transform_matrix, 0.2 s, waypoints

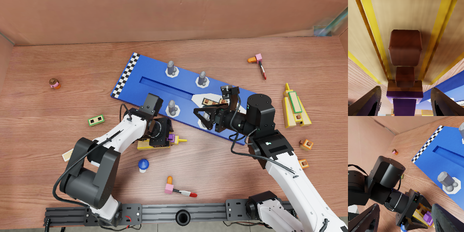R 297 -63 256, 50 79 -37, 43 -59 -68, 57. L 270 40 48, -6 -49 -87, 99 -11 0, 56. Camera 32 32 909, 36 -1 -93, -4 -100 0
right matrix: 0.751 0.435 0.497 0.297 -0.177 -0.593 0.786 -0.063 0.636 -0.678 -0.368 0.256; gripper: 0.057
left matrix: 0.094 0.994 -0.056 0.270 0.867 -0.109 -0.486 0.040 -0.489 -0.003 -0.872 0.048; gripper: 0.056

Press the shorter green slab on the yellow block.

right matrix: 0.750 0.436 0.498 0.297 -0.178 -0.593 0.786 -0.063 0.637 -0.677 -0.367 0.256
left matrix: 0.109 0.994 -0.032 0.276 0.860 -0.111 -0.498 0.038 -0.499 0.026 -0.866 0.082; gripper: 0.057
